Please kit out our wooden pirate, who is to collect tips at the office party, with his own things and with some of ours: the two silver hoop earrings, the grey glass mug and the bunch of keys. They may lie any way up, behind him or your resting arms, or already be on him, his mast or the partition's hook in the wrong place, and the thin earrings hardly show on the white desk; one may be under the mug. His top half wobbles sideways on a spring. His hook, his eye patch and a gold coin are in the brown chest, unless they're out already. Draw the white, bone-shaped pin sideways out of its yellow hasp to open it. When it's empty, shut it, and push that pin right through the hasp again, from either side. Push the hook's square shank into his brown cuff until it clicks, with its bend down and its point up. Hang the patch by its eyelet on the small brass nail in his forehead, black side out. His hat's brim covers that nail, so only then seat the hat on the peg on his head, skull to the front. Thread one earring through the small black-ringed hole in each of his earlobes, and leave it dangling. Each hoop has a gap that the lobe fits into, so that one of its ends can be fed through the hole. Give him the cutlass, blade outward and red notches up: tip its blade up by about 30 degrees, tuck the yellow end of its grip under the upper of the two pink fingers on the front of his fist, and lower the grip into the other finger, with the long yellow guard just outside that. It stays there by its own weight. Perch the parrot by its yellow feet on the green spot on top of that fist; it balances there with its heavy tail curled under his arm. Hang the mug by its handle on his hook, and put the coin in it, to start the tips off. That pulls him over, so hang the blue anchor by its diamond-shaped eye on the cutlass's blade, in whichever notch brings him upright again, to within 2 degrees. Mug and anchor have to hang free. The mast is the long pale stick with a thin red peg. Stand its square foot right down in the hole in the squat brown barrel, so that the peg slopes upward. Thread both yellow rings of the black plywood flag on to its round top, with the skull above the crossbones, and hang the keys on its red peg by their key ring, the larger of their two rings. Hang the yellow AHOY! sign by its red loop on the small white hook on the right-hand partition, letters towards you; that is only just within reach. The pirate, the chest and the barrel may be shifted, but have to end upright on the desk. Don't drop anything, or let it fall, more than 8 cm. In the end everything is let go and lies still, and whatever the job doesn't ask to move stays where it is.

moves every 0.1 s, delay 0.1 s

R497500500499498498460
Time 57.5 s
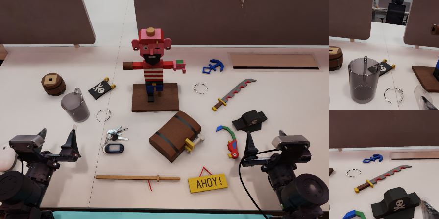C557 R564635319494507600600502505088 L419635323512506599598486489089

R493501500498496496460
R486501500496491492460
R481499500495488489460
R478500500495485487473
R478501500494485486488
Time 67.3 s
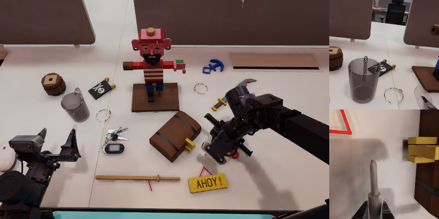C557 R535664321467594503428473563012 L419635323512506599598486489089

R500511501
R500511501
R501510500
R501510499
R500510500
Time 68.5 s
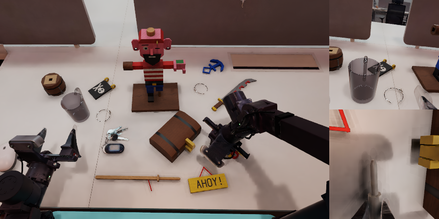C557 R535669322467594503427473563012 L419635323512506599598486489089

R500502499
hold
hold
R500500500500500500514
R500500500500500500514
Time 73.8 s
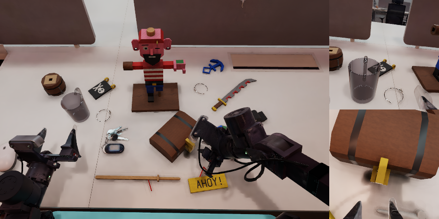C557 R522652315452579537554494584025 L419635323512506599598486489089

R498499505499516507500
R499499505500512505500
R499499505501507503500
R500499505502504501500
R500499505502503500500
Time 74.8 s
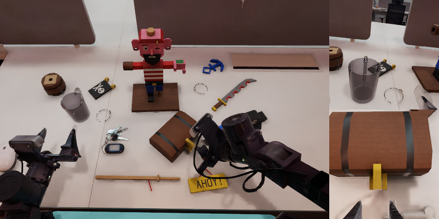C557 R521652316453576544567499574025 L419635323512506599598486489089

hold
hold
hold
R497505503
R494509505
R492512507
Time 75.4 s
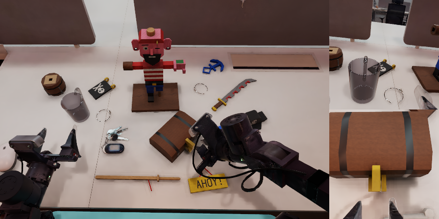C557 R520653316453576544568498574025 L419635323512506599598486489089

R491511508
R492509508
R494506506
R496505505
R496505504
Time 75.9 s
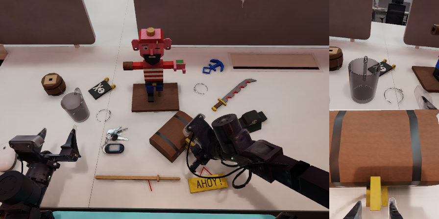C557 R517658319453576544568498574025 L419635323512506599598486489089

R496505504
R497503503
R497503503
R497504503
R497504503
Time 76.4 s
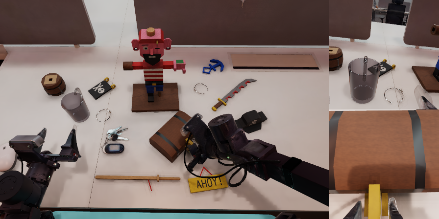C557 R515660321453576544568498574025 L419635323512506599598486489089

R498502502501500501495
R499500501501500501495
R500499500500500501490
R500499500500500500490
R499499500500500500491
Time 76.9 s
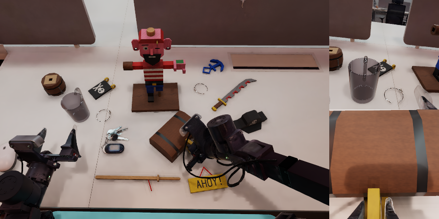C557 R515661321453576545568498574014 L419635323512506599598486489089

R499499500500500500493
R500499500500500500494
R500499500500500500495
R500499500500500500495
R500499500500500500495
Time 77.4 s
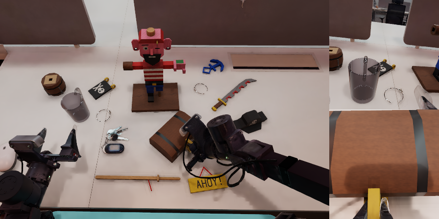C557 R515661321453576545568498574010 L419635323512506599598486489089

R500499500500500500505
hold
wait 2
R499491501
R497482503
R492469507502500502500
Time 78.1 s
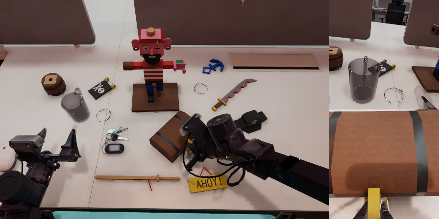C557 R515660321454577544568499573010 L419635323512506599598486489089

R488461511503500503500
R482458517503499504500
R479460520504499504500
R480470519504500504500
R482477516503500503500
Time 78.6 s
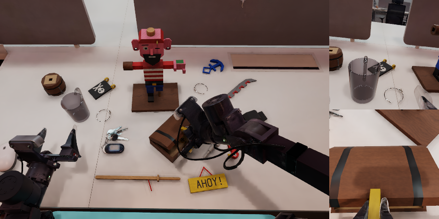C557 R509644327453576545568498574010 L419635323512506599598486489089

R478479520503500503500
R472476526504500504500
R479483519504500504500
R479489519503500503500
R474489525503500503500
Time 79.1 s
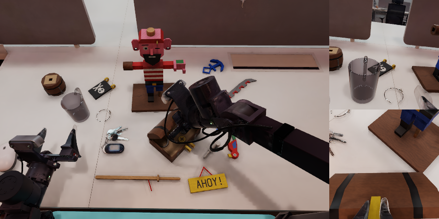C557 R501637334452574546568498573010 L419635323512506599598486489089

R477491521503500503500
R478497521502500503500
R473499525502500503500
R478500521502500503500
R483503516
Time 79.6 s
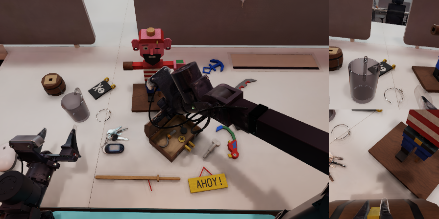C557 R490635344449572548568499573010 L419635323512506599598486489089

R483505516502500502500
R483506516
R485506514
R491505508
R495503504
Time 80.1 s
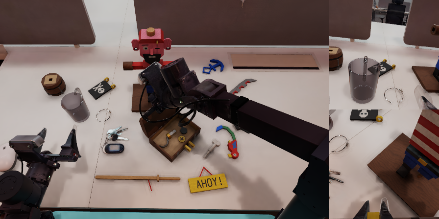C557 R485637349449570549568499573010 L419635323512506599598486489089

R498502502501500501516
R498502502501500501516
R498502501500500500511
R499502501
hold
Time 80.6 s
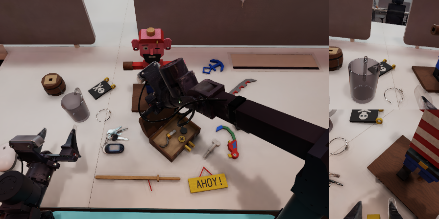C557 R484637350448570549568499573024 L419635323512506599598486489089

hold
hold
R502496498
R505493495
R510487491
R514482488
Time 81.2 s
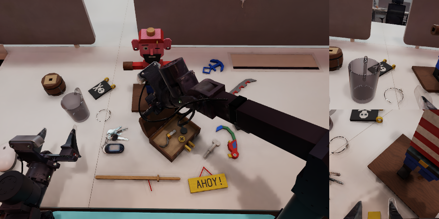C557 R485635349448570549568499573024 L419635323512506599598486489089

R513486488
R510491490
R506497494
R503499497
R501501498
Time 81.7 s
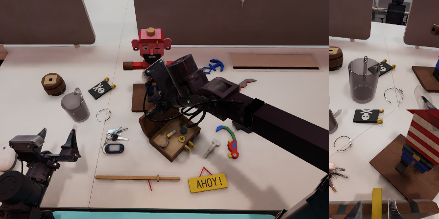C557 R488631346448570550568498573024 L419635323512506599598486489089

R501500498
hold
hold
hold
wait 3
R503494499499501499518
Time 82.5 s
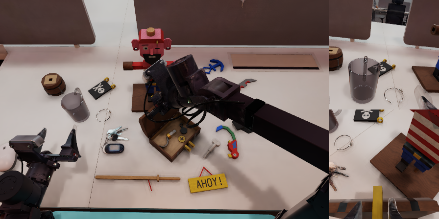C557 R489631345448570549568499573024 L419635323512506599598486489089

R506488498498502498518
R510485496497503498510
R514488495497504497500
R523500491496506496500
R530509488495507495500
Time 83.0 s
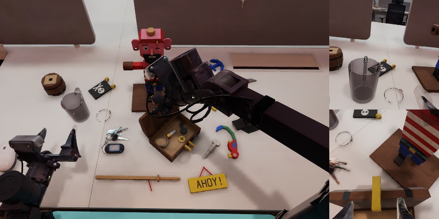C557 R493626343451574547569500572041 L419635323512506599598486489089

R531520488494507494500
R527528489494507495500
R524529490495506495500
R521529493497506496500
R518529495498506497500
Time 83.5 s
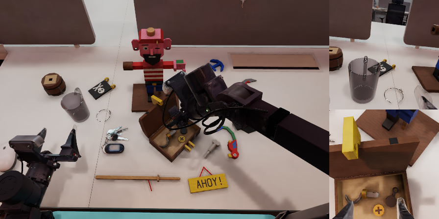C557 R507638336463582544576500565041 L419635323512506599598486489089

R516530496498505497500
R509517499499503499500
R506514501500503499500
R505515501500503499500
R507519500499503498500
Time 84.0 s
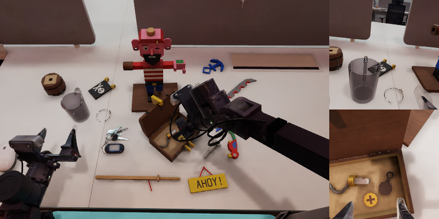C557 R512649333467584542578500562041 L419635323512506599598486489089

R506516501500503499500
R504514501500503499500
R503510502
R502508502500502499500
R503509502
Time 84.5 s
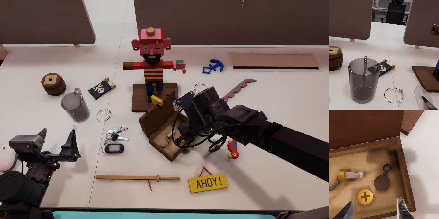C557 R513654332468585542580500560041 L419635323512506599598486489089

R503510501499502498500
R503510501499502498500
R502509501
R502506501
R501503502
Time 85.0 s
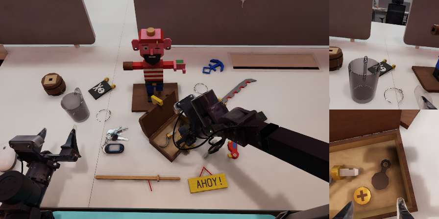C557 R514657332470586541580500560041 L419635323512506599598486489089

R501502502
R501502502
R501502502
R501502502
R501501502
hold
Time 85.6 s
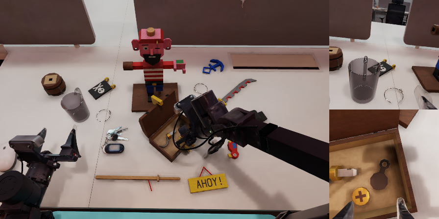C557 R514658332471586541581499559041 L419635323512506599598486489089

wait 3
R498505503
R496511506500501500500
R494517509
R493521511499501500500
R493518510
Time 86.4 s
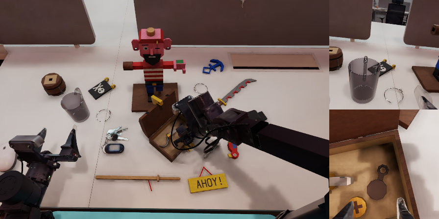C557 R513664335472587541581499558041 L419635323512506599598486489089

R494513508
R495506506
R496505504
R498502502
hold
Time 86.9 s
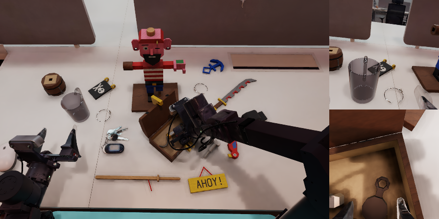C557 R511669338472587541582499558041 L419635323512506599598486489089

R499499500500500500460
R499499500500500500460
R499499500500500500472
R500500500500500500478
R500500500500500500478
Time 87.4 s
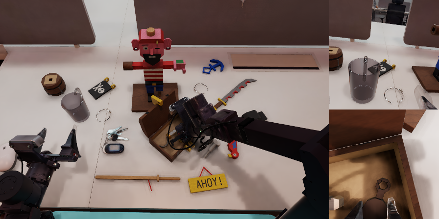C557 R511668338472587541582499557023 L419635323512506599598486489089

R500500500500500500478
R501496499
R502491498
R504485496
R506481495
R508477492
R510473490
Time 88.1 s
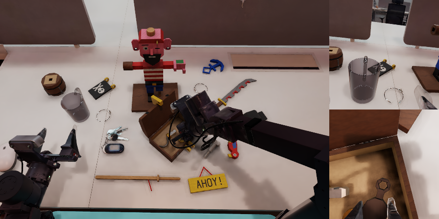C557 R513663336472587541582499557023 L419635323512506599598486489089

R509477491
R507484493
R504493495
R501497497
R499498498
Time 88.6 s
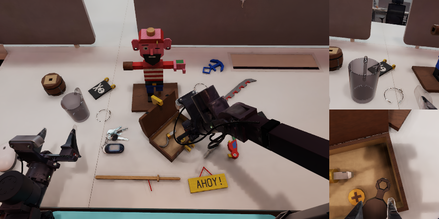C557 R516655334473587542582499557023 L419635323512506599598486489089

R499498499
R499498499
R499498499
hold
hold
hold
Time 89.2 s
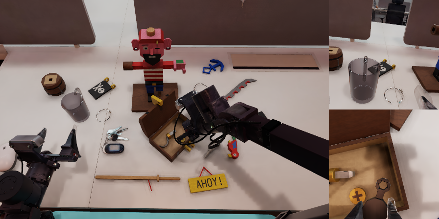C557 R516655334472587541582499557023 L419635323512506599598486489089

hold
R499494502503500499490
R498489504506499499490
R496479508513499498490
R493472512517498497490
R491468514521498497490
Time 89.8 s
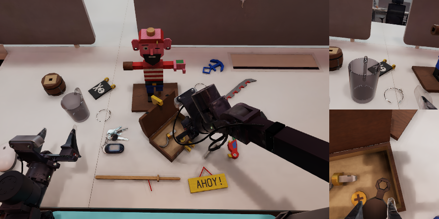C557 R514649335472583549581493559023 L419635323512506599598486489089

R491469515522498496490
R490469515523498497490
R490471515522498497490
R490472516522497498490
R489472516523497498490
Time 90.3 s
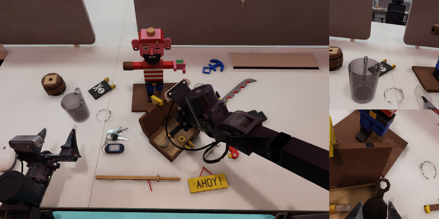C557 R508634342471561573576468557023 L419635323512506599598486489089

R491476514519498498490
R493479512516499499490
R496484510513500499490
R496488508511500499490
R496487508511500500490
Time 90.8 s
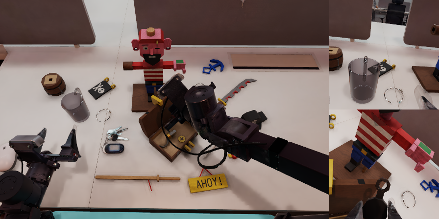C557 R504626346468544584573454551023 L419635323512506599598486489089

R495486509512500500490
R493480513516500499490
R491474515520499499490
R492470517522499499490
R492469517523500500490
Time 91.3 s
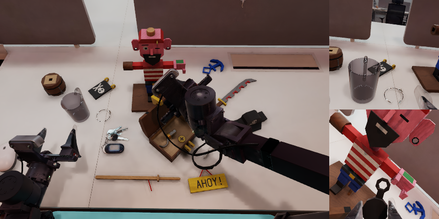C557 R500616352466522591570442541023 L419635323512506599598486489089

R492470517524500500490
R493471516524500500490
R494473515524500500490
R491474513524500500490
R491478510523499500490
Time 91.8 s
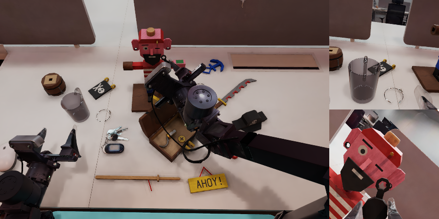C557 R496607359465493593569430521023 L419635323512506599598486489089

R491480508522499501490
R494485505517499501490
R496490502513499501490
R499493500508500502490
R500496500504500502490
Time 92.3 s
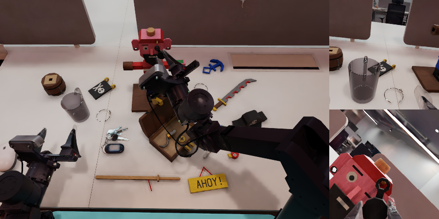C557 R492601362463470588568427504023 L419635323512506599598486489089

R501496500
R501497500
hold
hold
hold
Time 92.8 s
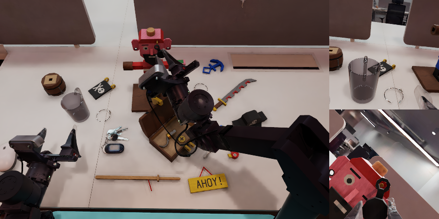C557 R493600362463469587568427503023 L419635323512506599598486489089

hold
hold
hold
R500501501501500499490
R500501503503499499490
R500500505504498499490
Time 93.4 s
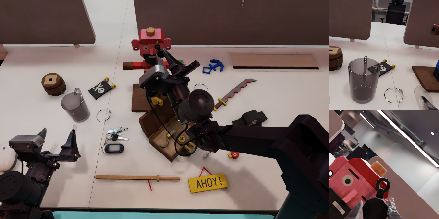C557 R493600363463467587569427502023 L419635323512506599598486489089

R500499505505498499490
R500499504505498498490
R500500503504498498490
R500499502503499499490
hold
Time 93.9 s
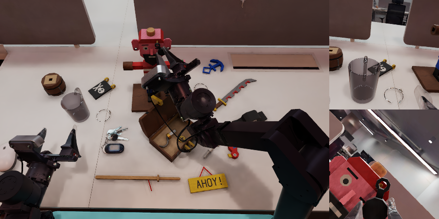C557 R493601365459463584568426500023 L419635323512506599598486489089

hold
hold
hold
hold
R500501502
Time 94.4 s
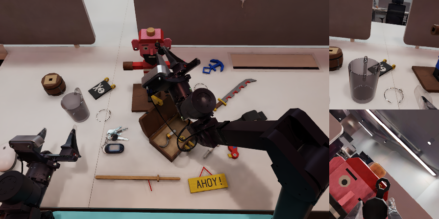C557 R493600365459462583567426499023 L419635323512506599598486489089

R499502505
R499503507
R500502508
R500501505
R500502505
